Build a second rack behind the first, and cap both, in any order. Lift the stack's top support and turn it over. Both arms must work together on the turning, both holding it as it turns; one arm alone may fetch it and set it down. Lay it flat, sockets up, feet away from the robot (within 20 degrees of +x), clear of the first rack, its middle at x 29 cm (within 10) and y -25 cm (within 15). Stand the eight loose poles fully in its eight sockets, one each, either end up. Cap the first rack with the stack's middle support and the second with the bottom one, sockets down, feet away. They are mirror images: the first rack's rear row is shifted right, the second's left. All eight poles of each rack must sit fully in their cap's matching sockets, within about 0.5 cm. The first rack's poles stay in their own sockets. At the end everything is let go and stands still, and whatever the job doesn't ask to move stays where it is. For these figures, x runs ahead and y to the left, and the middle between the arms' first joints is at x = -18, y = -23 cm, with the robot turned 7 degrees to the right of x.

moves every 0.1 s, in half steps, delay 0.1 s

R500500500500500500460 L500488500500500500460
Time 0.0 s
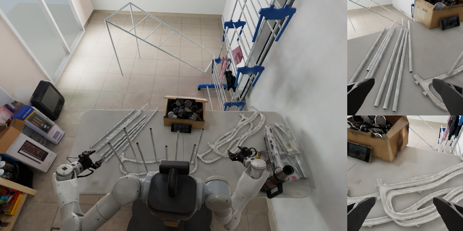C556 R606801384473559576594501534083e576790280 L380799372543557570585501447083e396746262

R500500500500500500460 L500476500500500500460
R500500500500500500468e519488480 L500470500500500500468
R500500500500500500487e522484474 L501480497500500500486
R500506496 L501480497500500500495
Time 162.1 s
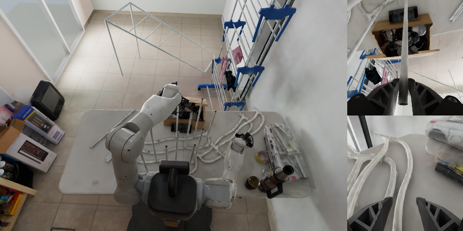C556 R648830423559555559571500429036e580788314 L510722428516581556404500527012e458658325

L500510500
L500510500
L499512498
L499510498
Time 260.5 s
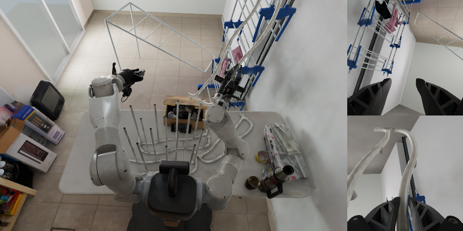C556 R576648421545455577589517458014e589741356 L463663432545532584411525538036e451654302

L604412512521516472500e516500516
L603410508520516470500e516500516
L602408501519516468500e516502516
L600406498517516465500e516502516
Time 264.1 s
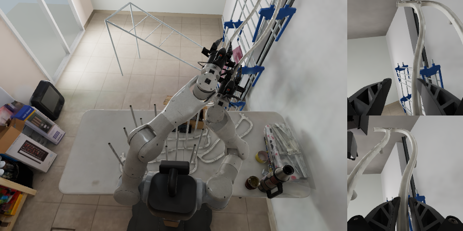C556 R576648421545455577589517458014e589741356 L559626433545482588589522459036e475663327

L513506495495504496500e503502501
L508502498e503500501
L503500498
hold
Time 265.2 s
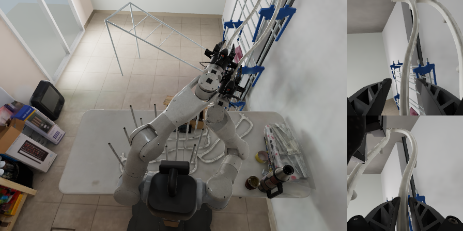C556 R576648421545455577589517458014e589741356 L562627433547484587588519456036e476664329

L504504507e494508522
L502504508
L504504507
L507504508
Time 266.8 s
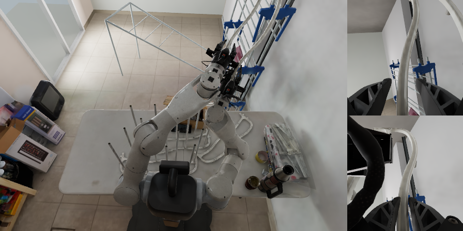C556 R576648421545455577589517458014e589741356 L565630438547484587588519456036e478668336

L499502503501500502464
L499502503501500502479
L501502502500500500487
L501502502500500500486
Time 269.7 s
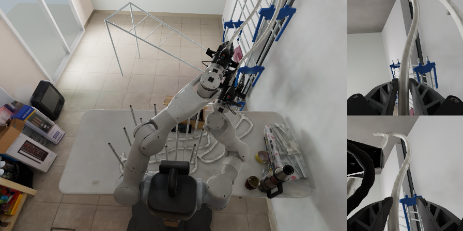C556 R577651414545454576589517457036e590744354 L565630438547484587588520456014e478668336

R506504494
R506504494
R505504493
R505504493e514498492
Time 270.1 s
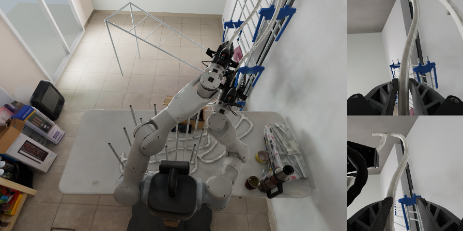C556 R578651413545454576589517457036e591745353 L565630438547484587588520456014e478668336

R508504493e516496491
R507502492
R505504493
R508504493
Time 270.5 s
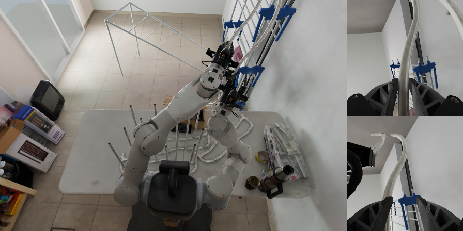C556 R579652411545454576589516457036e593745352 L565630438547484587588520456014e478668336

R506504494
R504502495
hold
hold
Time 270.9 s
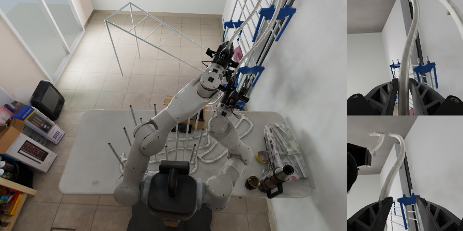C556 R580653410545454576589517457036e594745351 L565630438547484587588520456014e478668336

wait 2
R500498500e503498498
R499496498503498498500e513496490
R498488497508498493500e529492479
R500486496509498488500e545486465
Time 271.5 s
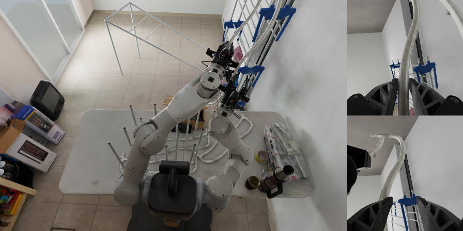C556 R580652410544452576590516459036e596745349 L565630438547484587588520456014e478668336

R499484494512496484500e554480453
R498482492512496481500e561474442
R496486493512496477500e562468432
R497486490515496473500e563464420
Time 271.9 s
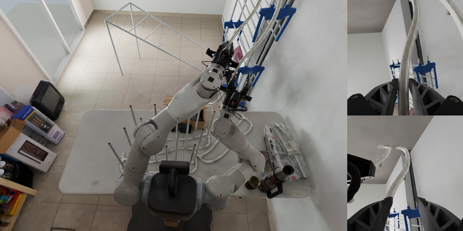C556 R580648409535441573592509463036e607740338 L565630438547484587588520456014e478668336

R498492488514494471500e559460409
R498498485510494469500e554456400
R498502480509494467500e543454395
R499508478506494467500e533454389
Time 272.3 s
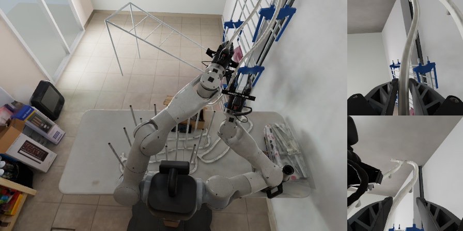C556 R579646406517428567594492468036e619732319 L565630438547484587588520456014e478668336

R502516476503494466500e522454389
R504520470503494466500e511456390
R505526469501496469500e500458396
R509524467500496472500e492462405
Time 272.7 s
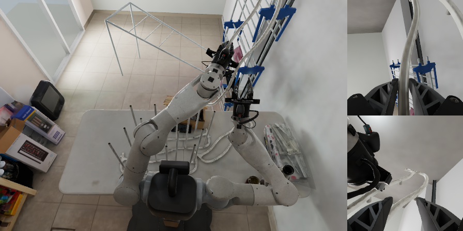C556 R579649400495424565591470473036e623723296 L565630438547484587588520456014e478668336

R504528470499496473500e486466416
R507528473497498479500e483472427
R506522474497498483500e482478441
R504514479498500488500e487484457
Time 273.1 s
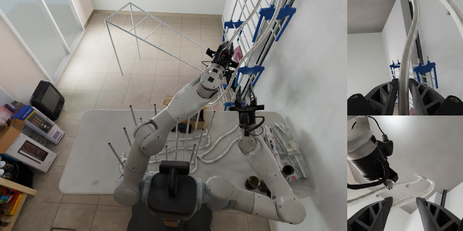C556 R579654393480427565586454476036e621716280 L565630438547484587588520456014e478668336

R503510489499500494500e491492475
R501504495e497496490
hold
hold
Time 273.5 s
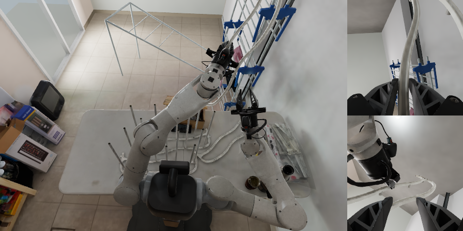C556 R580656391476428566584451476036e619714274 L565630438547484587588520456014e478668336

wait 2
R499508503499500498500e499500498
R495524507493498495500e499500494
R490550515483494491500e497502486
R489574518480492489500e494504481
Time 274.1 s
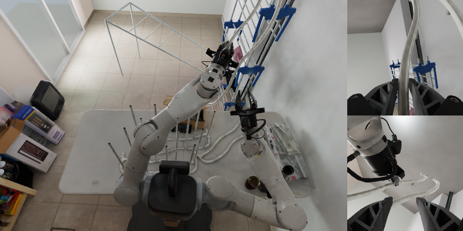C556 R579660393473432568582447480036e619714273 L565630438547484587588520456014e478668336

R489598518474492487500e491506475
R486620512469488486500e488510468
R483636503464484486500e486514464
R483650491461482488500e484518461
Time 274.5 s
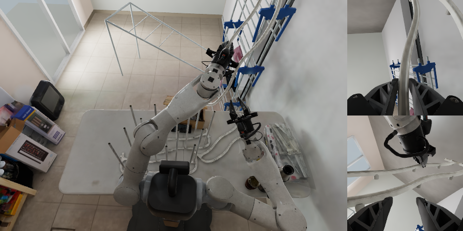C556 R575683396460451578577436499036e617716268 L565630438547484587588520456014e478668336

R479656475460480491500e481520458
R473658460461478492500e479524459
R465652444463474496500e477528460
R459642432464472502500e475532461
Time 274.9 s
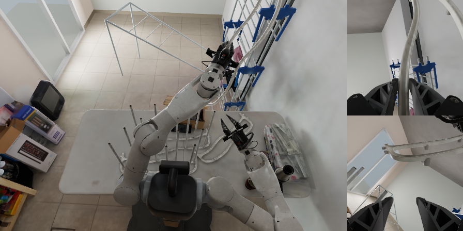C556 R569716389444479580569435531036e613720259 L565630438547484587588520456014e478668336

R448630421468470504500e475534464
R440614415474468508500e474536467
R436594412478468510500e475536468
R435576415481470511500e474536471
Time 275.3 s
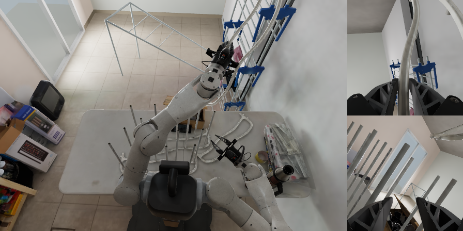C556 R557743372426494567559447560036e607726252 L565630438547484587588520456014e478668336

R438558420485472511500e474534475
R443542429491476512500e477530481
R453528442494480510500e483524487
R465518458497484506500e488518491
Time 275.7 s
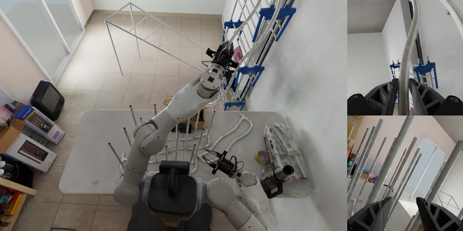C556 R545755355415494552549457576036e603732247 L565630438547484587588520456014e478668336

R480508477499492503500e493512495
R493502492e496506498
hold
hold
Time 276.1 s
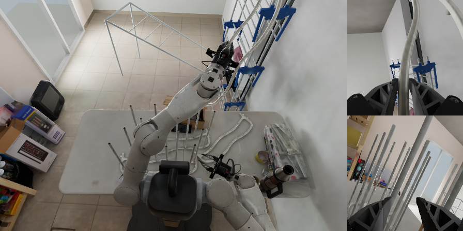C556 R541757351412493547546459579036e601734246 L565630438547484587588520456014e477668336

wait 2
L498500497499502503490e494496497
L493502492499508510490e481486490
L485508486498514517490e463474480
L473520476495518519490e446466471
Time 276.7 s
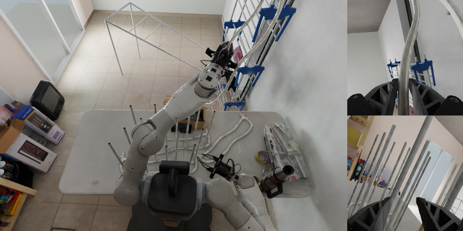C556 R541756351412493547546459579036e601735246 L564631437552487584584523452014e474666334

L462536469490522522490e433462460
L448550461486524524490e425464453
L435562452482526522490e421468446
L433568444478526517490e423474445
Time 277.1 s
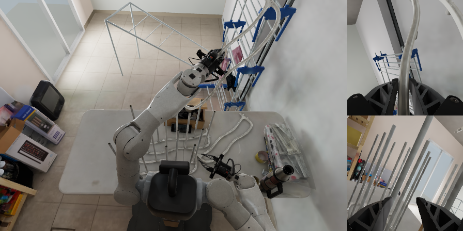C556 R541756351412493547546459579036e601735246 L555638430567502574570531436014e461659327

L435570438476524511490e428482447
L442562439479522507490e438490452
L456550447481518504490e453494462
L474530467488510502490e473498476
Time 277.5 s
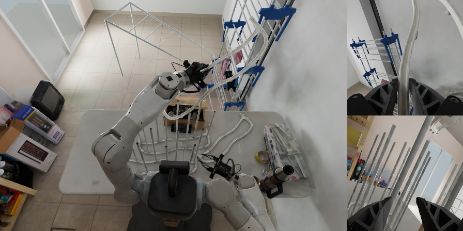C556 R541756351412493547546459579036e601735246 L542651418578518560555525420014e447656317

L492514486494504501490e490500490
L500504496
hold
hold
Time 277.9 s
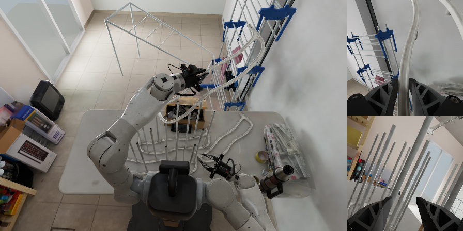C556 R541756351412493547546459579036e601735246 L540653415580521557553522418014e444656314

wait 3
L494504497501500502490e495500496
L478516490500504509490e487500489
L459534480500508516490e475500484
L438552473497510523490e462502478
L420572461491514528490e455506473
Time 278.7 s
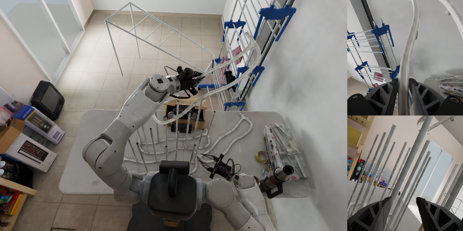C556 R541756351412493547546459579036e601735246 L534659411580528553547526416014e440656312

L406588448488516532490e447508468
L395602438482518533490e442514464
L392610424475520533490e443518466
L388612417472518532490e441522465
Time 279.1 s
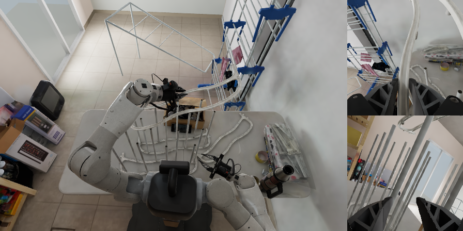C556 R541756351412493547546459579036e601735246 L513678399577552538529525407014e429658305

L393610409471518530490e443524466
L402602406471518526490e448526470
L417588411472516520490e456526475
L432570421475514517490e463522480
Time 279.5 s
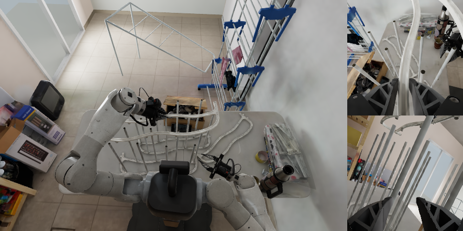C556 R541756351412493547546459579036e601735246 L491700380567573515512509401014e418663299

L452552440480510514490e474516487
L473530465489506509490e486510492
L489512485e495504496
L496502498
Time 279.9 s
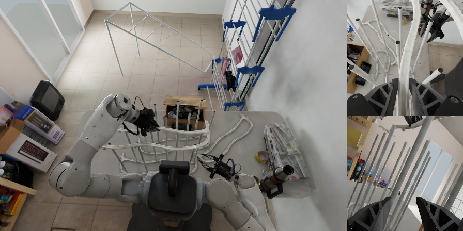C556 R541756351412493547546459579036e601735246 L483709370562579501505498400014e413666296

hold
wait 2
L500504512
L499506519
L500506521
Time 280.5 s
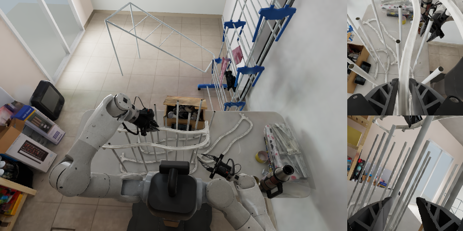C556 R541756351412493547546459579036e601735246 L482710371562579501505498400014e413666297

L502504512
L502504512502500499490
L502504515e492504518
L502504515e491504521
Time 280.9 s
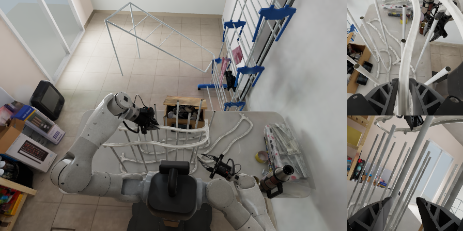C556 R541756351412493547546459579036e601735246 L482711374562579502505498400014e413666299

L503504514
L502502512500502500490
L501502511
L501504511
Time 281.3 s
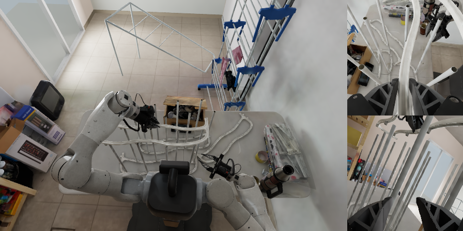C556 R541756351412493547546459579036e601735246 L483711376562578501504498400014e412666302

L501504511
L501502511
L500502509
L500504509e494506513
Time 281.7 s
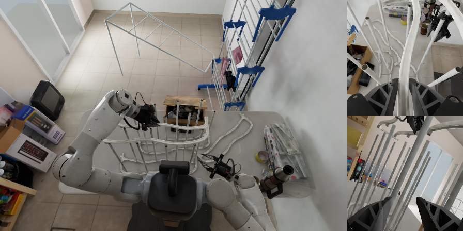C556 R541756351412493547546459579036e601735246 L483712378562578501504498400014e412666304

L501504511e492506514
L502502508499500498490
L502504503
L501508502
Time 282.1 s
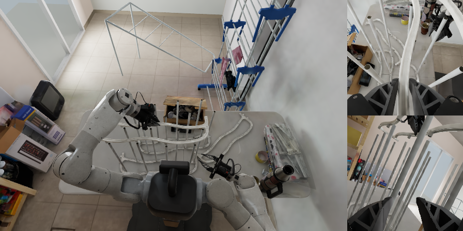C556 R541756351412493547546459579036e601735246 L483712379562578501504498400014e411667306

L502510499
L500510500
L500506500
L500504500
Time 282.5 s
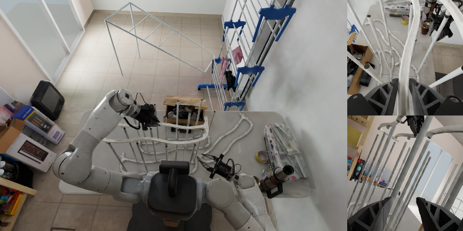C556 R541756351412493547546459579036e601735246 L483713379562578501504498400014e411667306

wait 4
L500502500
L500504500
L502504499499502498490
L502504499
L502504499
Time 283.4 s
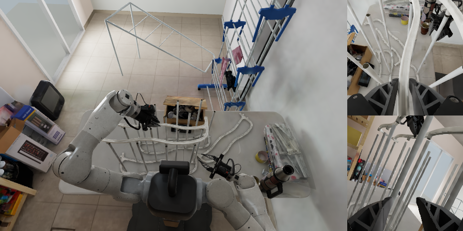C556 R541756351412493547546459579036e601735246 L483714379563578500504497400014e411667307

L500504500
L500504500501500502490
L500506500
L501504497
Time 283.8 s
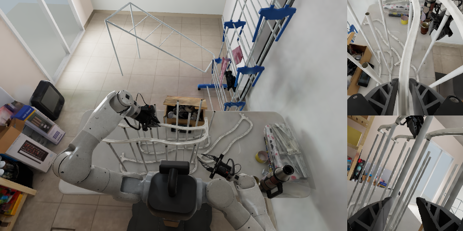C556 R541756351412493547546459579036e601735246 L483715379563578500503497400014e410667307

L499504498
L500502500
hold
L504498500
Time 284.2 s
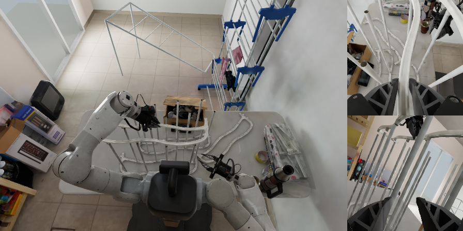C556 R541756351412493547546459579036e601735246 L483716379562578500503498400014e410668307

L508498498
L510498497
L510500497e497502506
L506500499e497504506
hold
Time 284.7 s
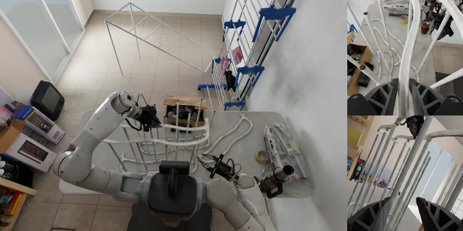C556 R541756351412493547546459579036e601735246 L484716379562578500503498400014e410668307

L502500499
L502502499
L501504497
L499506498
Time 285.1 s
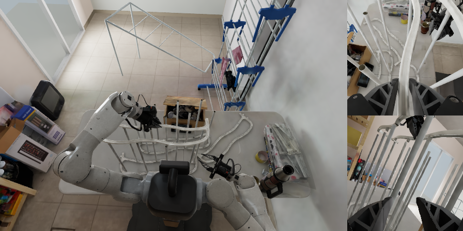C556 R541756351412493547546459579036e601735246 L485717379562578500503498400014e410668307

hold
hold
L497500499
L496500498501502502490
L496498498
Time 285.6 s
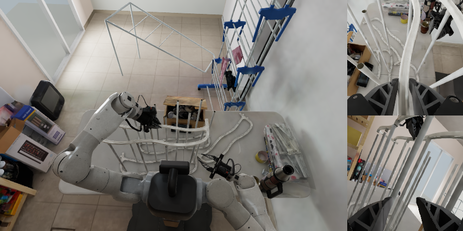C556 R541756351412493547546459579036e601735246 L484718379562578500503498400014e409668307

L496498498
Le492506502
Le492506502
hold
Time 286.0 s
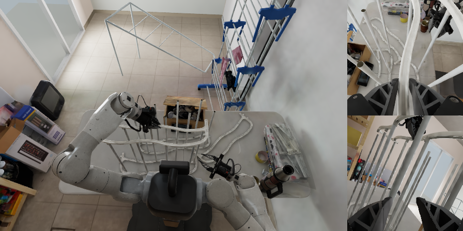C556 R541756351412493547546459579036e601735246 L484717378562579500503498400014e409669307

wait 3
L500498500502500499490
L500496500504500500490
L500494500507500500490
L500492500
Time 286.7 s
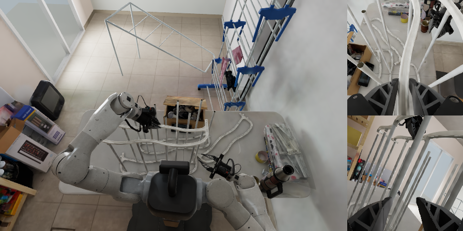C556 R541756351412493547546459579036e601735246 L484717378562579501503500400014e408669307

L500492500504500500490
L500492500504500500490
L500494500
hold
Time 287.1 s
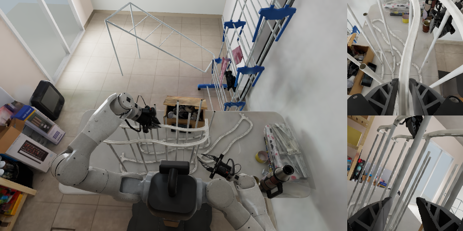C556 R541756351412493547546459579036e601735246 L484716378562579503503502400014e408669306

L503498501
L504498502502498499490
L504500502
L505500501
hold
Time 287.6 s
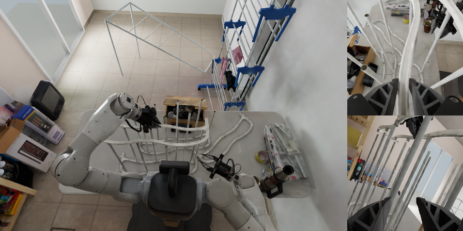C556 R541756351412493547546459579036e601735246 L484716379562578505503503400014e408669306

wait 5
L499500498
hold
L499502498497500499490
L499506498493500500490
L497508499491500500490
L498508501493500500490
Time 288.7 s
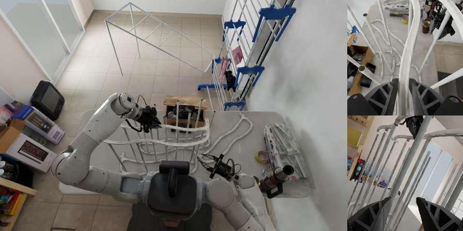C556 R541756351412493547546459579036e601735246 L485716379562578502503500400014e408669306

L498504501
hold
L497500499
L496500498
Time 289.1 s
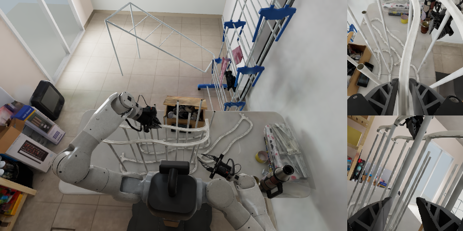C556 R541756351412493547546459579036e601735246 L484717379562578500503498400014e409669308

L496500498500502500490
L496500498
L496500500
hold
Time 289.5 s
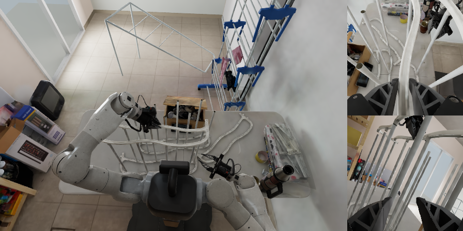C556 R541756351412493547546459579036e601735246 L484717378562578500503498400014e408669307

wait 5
L500496500504500500490
L500494500507500500490
L501494497507500500490
L501496497507500500490
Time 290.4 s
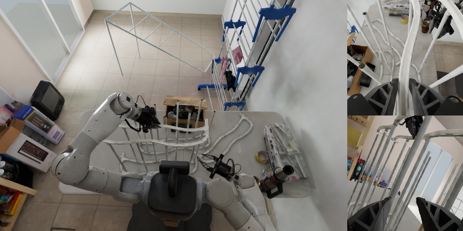C556 R541756351412493547546459579036e601735246 L484716378562578502503501400014e408669306

L502498499
hold
hold
L503500501500498500490
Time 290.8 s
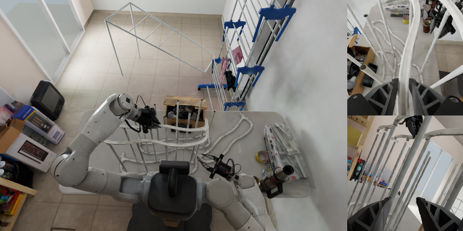C556 R541756351412493547546459579036e601735246 L484716378562578504503504400014e407670305

L505502501
L504500500
hold
hold
